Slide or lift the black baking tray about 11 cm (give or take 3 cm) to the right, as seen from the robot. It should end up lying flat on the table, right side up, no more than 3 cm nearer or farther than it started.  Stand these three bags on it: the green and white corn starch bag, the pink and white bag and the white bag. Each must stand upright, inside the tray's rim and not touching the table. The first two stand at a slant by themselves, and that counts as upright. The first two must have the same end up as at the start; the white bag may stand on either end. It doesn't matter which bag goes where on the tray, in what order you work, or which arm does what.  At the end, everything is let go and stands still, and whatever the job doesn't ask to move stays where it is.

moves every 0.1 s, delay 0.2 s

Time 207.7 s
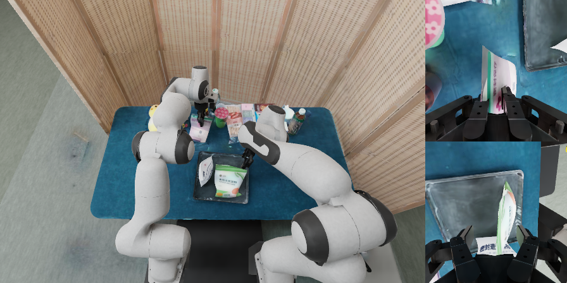C560 R538750364473594479484474405061e571637270 L485772433501594467483468407011e456677343

R552491492499499497500 L501494499
R554491492499499497500 L501494499
R552491491499498497500 L501495499
R553491491498498497500 L501496500
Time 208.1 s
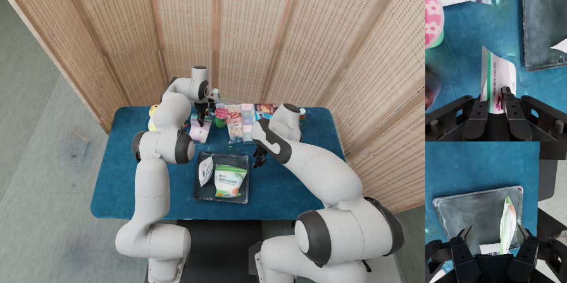C560 R549748364473594480484475405061e573637268 L485772433501594467483467407010e456677343

R550491492498499497500 L500497500
R545492493498499496500 L500498500
R534493494498499496500
R528493495498499497500
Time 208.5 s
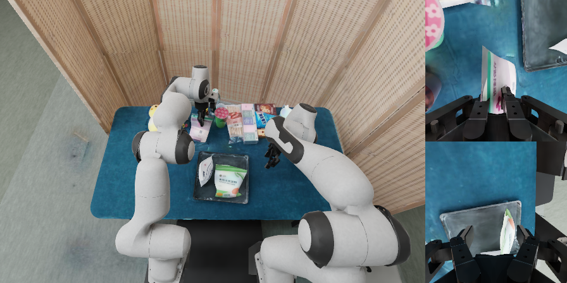C560 R564745362473594480484475405061e574637265 L485771433501594466483467407010e456677343

R525494496498498497500
R525494497498498497500
R524494497498499497500
R522493498498499497500
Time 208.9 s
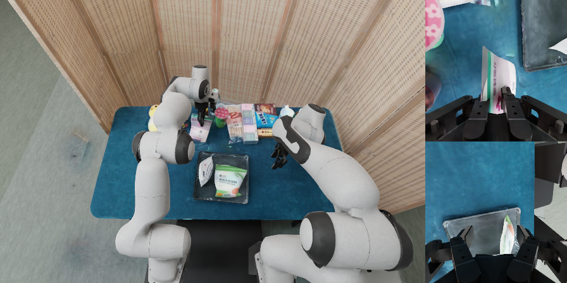C560 R570745361473594480484475404061e575637264 L485771433501594466483467407010e456677343

R518494498498499496500
R517494498498499496500
R517494498498499496500
R519493498497499497500
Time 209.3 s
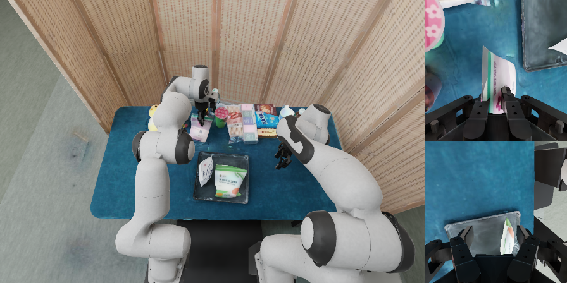C560 R574744361473594480484475404061e576637264 L485771433501594466483467407010e456677343

R519493498497499497500
R517494499497499497500
R514495499498499497500
R512496499498499497500
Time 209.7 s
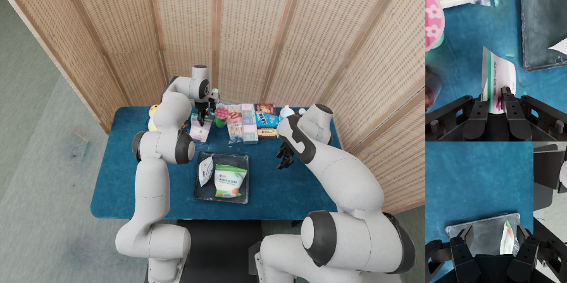C560 R577744361473594480484475404061e576637264 L485771433501594466483467407010e456677343

R511496499498499497500
R510496499497499497500
R510496499497499496500
R509497500498499497500
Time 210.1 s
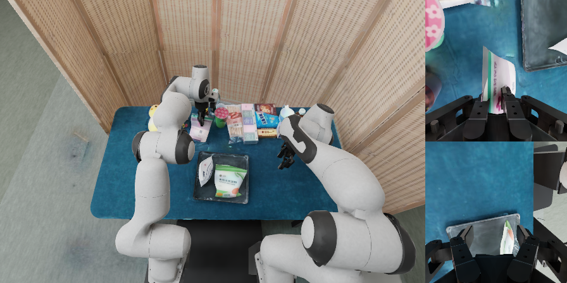C560 R577743361473594480484476404061e576637264 L485771433501594466483467407010e456677343

R507498500498500497500
R507498500498500498500
R506498500498500498500
R506498500498500498500
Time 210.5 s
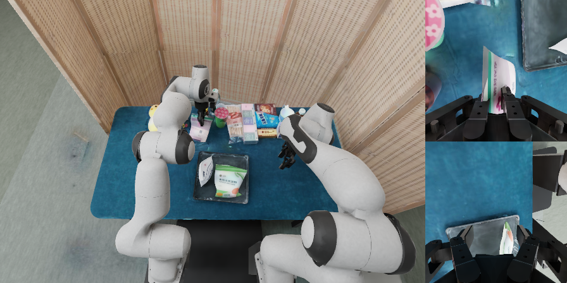C560 R578743360474594480485475404061e576637264 L485771433501594466483467407010e456677343

R506498500498500498500
R506498500498500498500
R506498500498500498500
R506499500
R504500501
R502501501
hold
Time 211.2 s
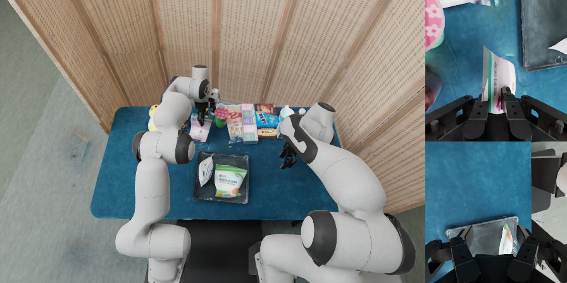C560 R580742360475595479485475404061e576637264 L485771433501594466483467407010e456677343

hold
hold
hold
hold
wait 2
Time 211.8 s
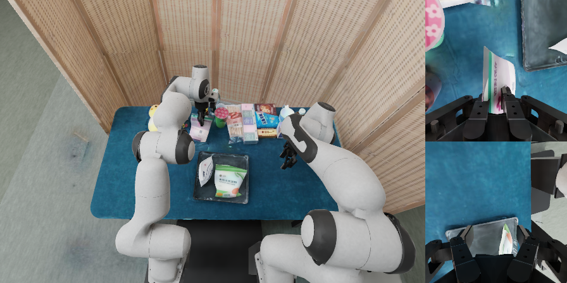C560 R580743360475594478485474405061e576637264 L485771433501594466483467407010e456677343

hold
hold
hold
L507498496
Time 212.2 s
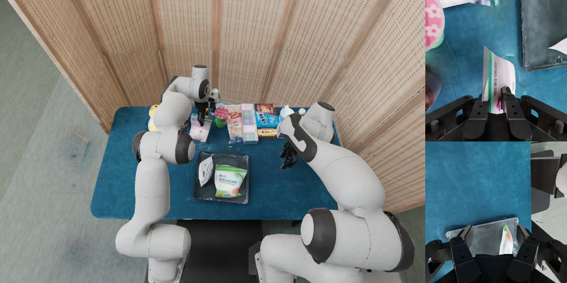C560 R580743360475594478484474405061e576637265 L485771433501594466483467407010e456677343

L513495492499499500490
L526494486499498500490
L536493480499496500490
L537494479499495501490
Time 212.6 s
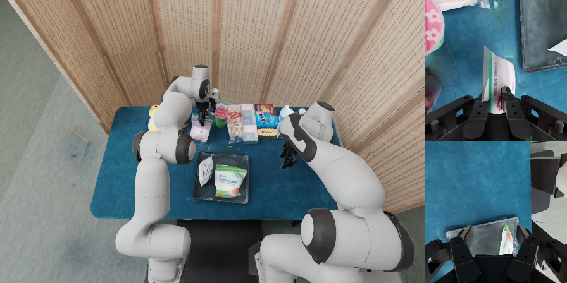C560 R580743360476594478484474405061e576637265 L486771433501594466483467407010e457677343

L540496476500494501490
L541499476500493501490
L542501476500493501490
L531502484501493501490
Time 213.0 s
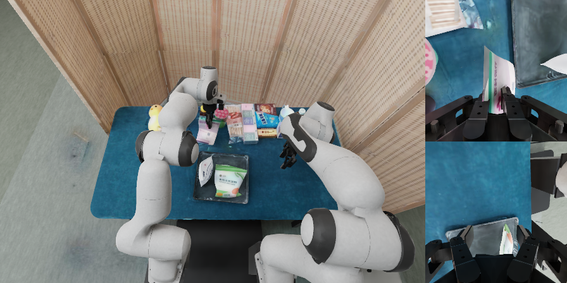C560 R580743360476594478484474405061e576637265 L496769427502593464483465408010e460674341

L532503484502493501490
L535503484502493500490
L540502480502493500490
L532502485502494500490
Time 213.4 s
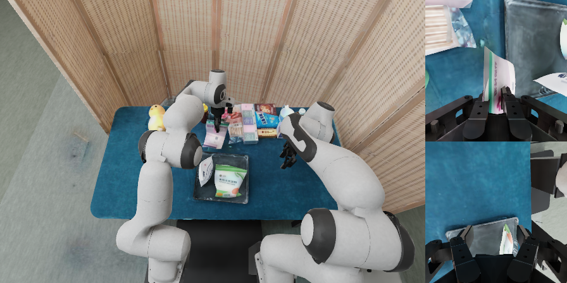C560 R580743360476594478484474405061e576637265 L508768420503593463487463408010e464671338

L532502481502494500490
L533501478502493500490
L535501473501492500490
L532501465501493500490
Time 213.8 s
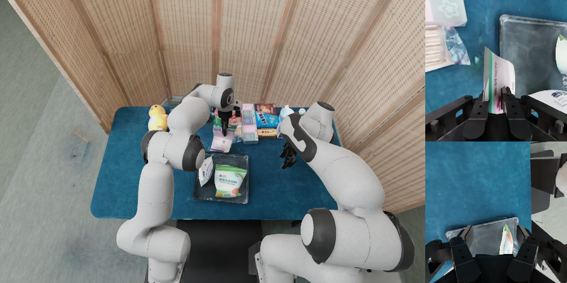C560 R580743360476594478484474405061e576637265 L518768414504593463490463408010e466669336

L527501459502494500490
L518501467502495501490
L509503463502496501490
L503505461503496501490
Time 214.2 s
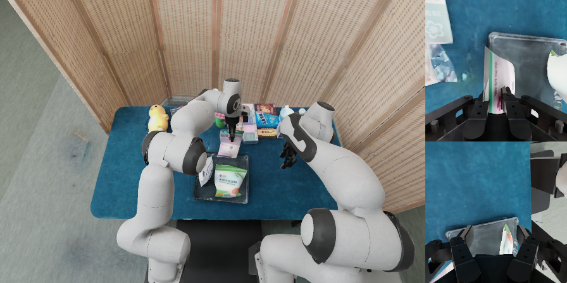C560 R580743360476594478484474405061e576637265 L526769406506592462493462408010e468666333

L501506468503496500490
L501512469503496500490
L502516473503496500490
L503515480503496500490
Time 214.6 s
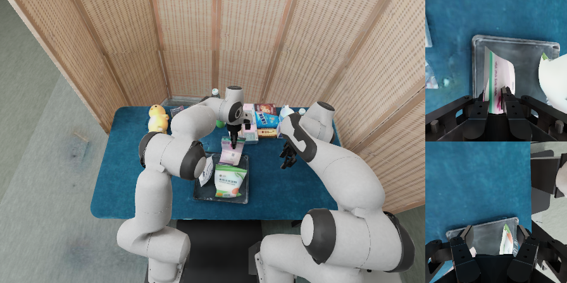C560 R580743361476595478484474405061e576637265 L528770395505592462493462408010e468660327

L504517483502497500490
L505516487502497500490
L505513492503497500490
L506512493503497500490
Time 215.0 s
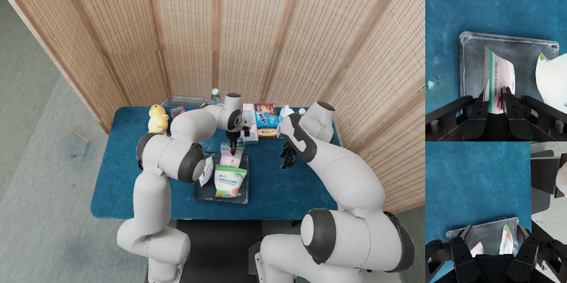C560 R580742361476595478484474405061e576637265 L527775388505592462494462408010e467657324

L507510495503497500490
L507509495503497500490
L507507497502497500490
L507507497502497500490
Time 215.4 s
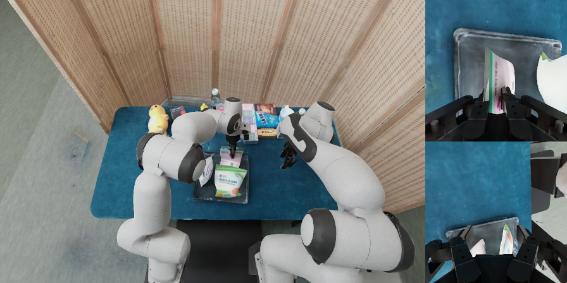C560 R580742361476595478484474405061e576637265 L527778386505592462494462408010e467657324

L508507497502497500490
L508509497503497499490
L509508497503497499490
L508506498502497499490
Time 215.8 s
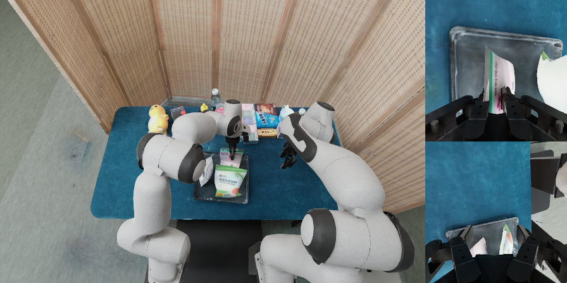C560 R580743360476594478484474405061e576637265 L527780384505592462494462408010e467657324

L508504500502498500490
L508502501502498500490
L508501502502498500490
L508501502502498500490
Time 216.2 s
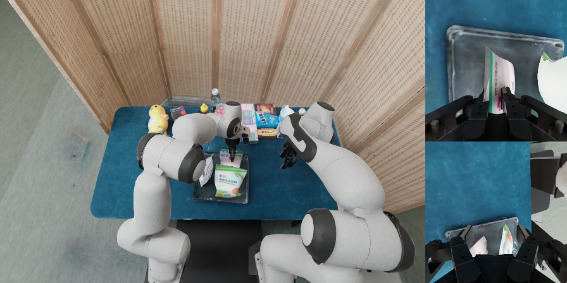C560 R580743360476594478484474405061e576637265 L527782383505592462495462408010e467657324

L508501502502498500490
L508501502502498500490
L508501503502498500490
L507501503502498500490
L505502502
L502502502
L502502502
L501502502
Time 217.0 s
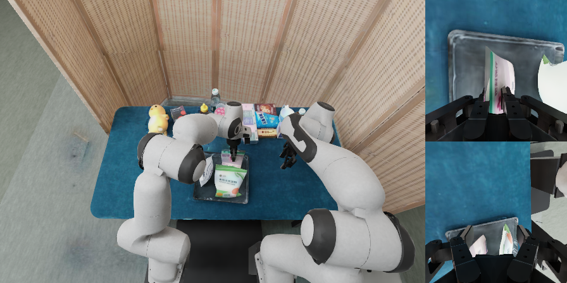C560 R580743360476594478484474405061e576637265 L528782383506593463495463407010e468657324

L501502502
L501502502
L501502502
L501502502
L501502502
L500502501
L500502501
L499502501
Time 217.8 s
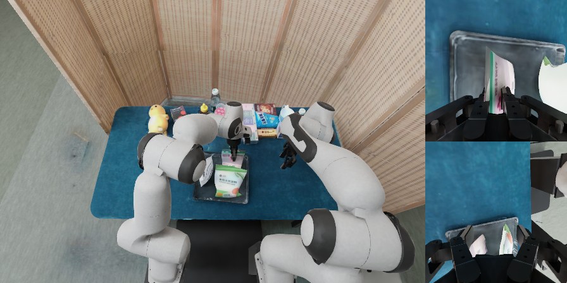C560 R580743360476594478484474405061e576637265 L529782383506593464496464407010e468657324

L499502501
L499502501501500500540
L499502501501500500540
L499502501500500500540
L498502500500500500540
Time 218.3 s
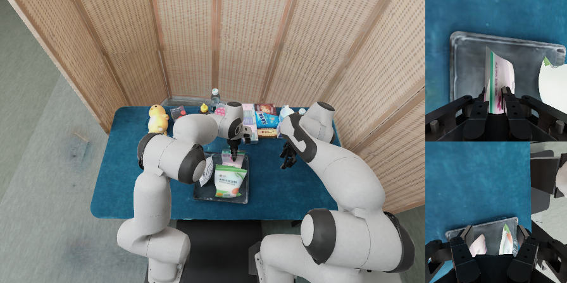C560 R580743360476594478484474405061e576637265 L529782384507593464496464407015e468657324

L498502500500500500534
L498502500500500500526
L498502500500500500518
L498502500500500500510
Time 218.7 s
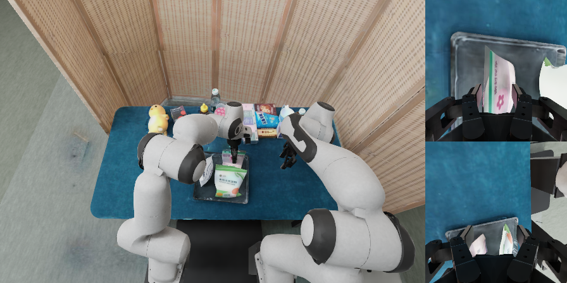C560 R580743360476594478484474405061e576637265 L529782384507593464496464407048e468657324

L498502500
L498502500
hold
hold
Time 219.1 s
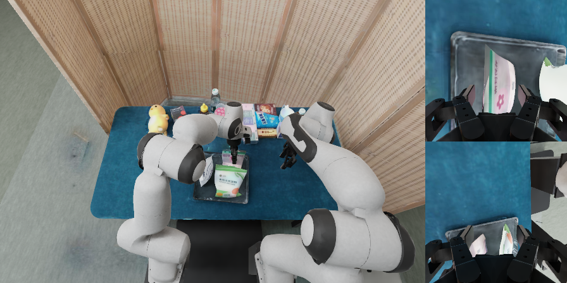C560 R580743360476594478484474405061e576637265 L529782384507593464497464407061e467657324

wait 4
L500494504
L499488506
L499474513
L498461518
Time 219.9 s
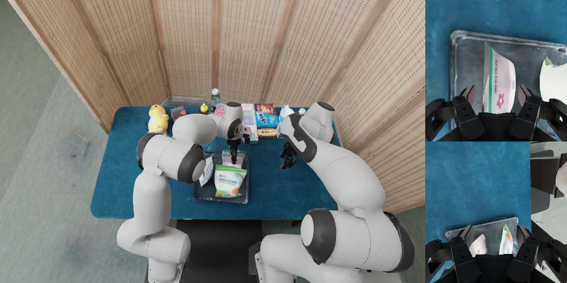C560 R580743360476594478484474405061e576637265 L529782384507593464497464407061e467657324

L496447523
L494438526
L491436524
L488438522
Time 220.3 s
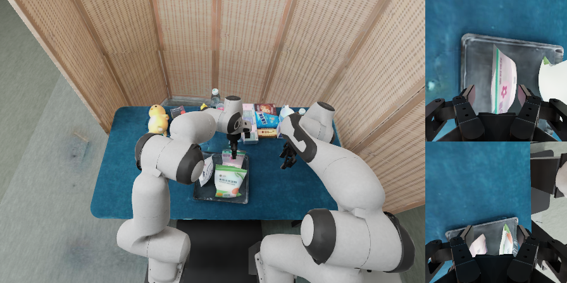C560 R580743360476594478484474405061e576637265 L528775388508594466497466406061e466656323

L486448516
L486456512498501501500
L488467507497502501500
L490475504497502501500
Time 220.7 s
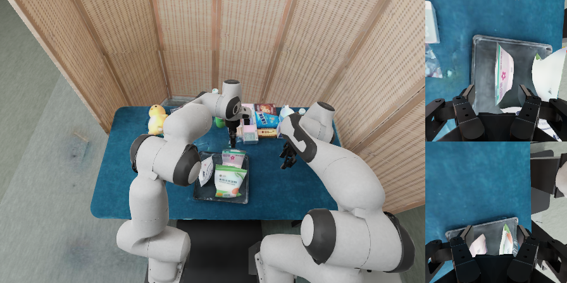C560 R580743360476594478484474405061e576637265 L525756396508594466498467406061e464653320

L493484501497502500500
L496490499497502500500
L497493498498503500500
L497494498498503500500
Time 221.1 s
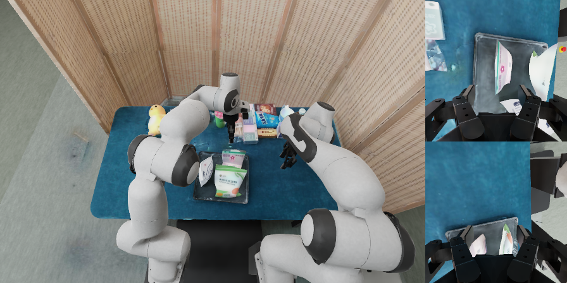C560 R580743360476594478484474405061e576637265 L523750398507594466499466406061e463653319

L498494498498503500500
L498494498498503500500
L498494498498503500500
L498494498498503500500
L498494498498503500500
L498495498498502500500
L499496499
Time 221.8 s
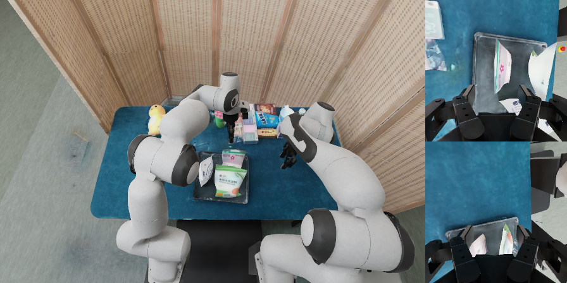C560 R580743360476594478484474405061e576637265 L523750398507594466498466406061e463653319

L500498499
hold
L502500499
L502500499
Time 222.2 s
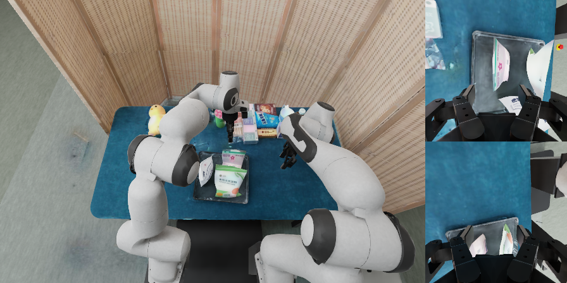C560 R580743360476594478484474405061e576637265 L522749398506593465497465406061e463653319

L502500499
L502500499
hold
hold
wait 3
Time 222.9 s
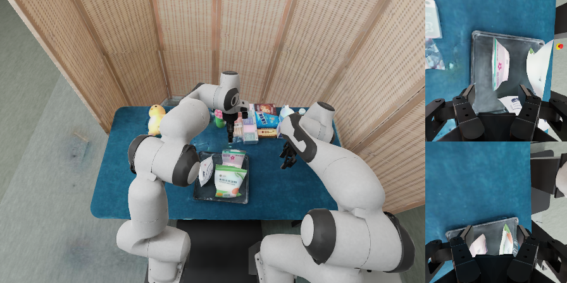C560 R580743360476595478484474405061e576637265 L522749397506593464497465407061e463653319

hold
hold
hold
hold
hold
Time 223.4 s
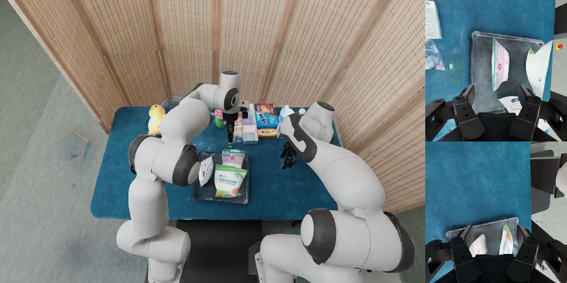C560 R580743360476594478484474405061e576637265 L522749397506593464497464407061e463653319

hold
hold
hold
hold
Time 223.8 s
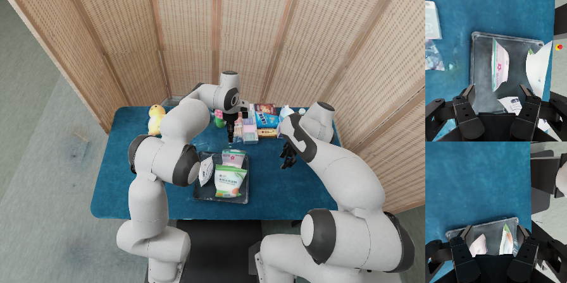C560 R580743360476594478484474405061e576637265 L522749397507593464497464407061e463653319

hold
hold
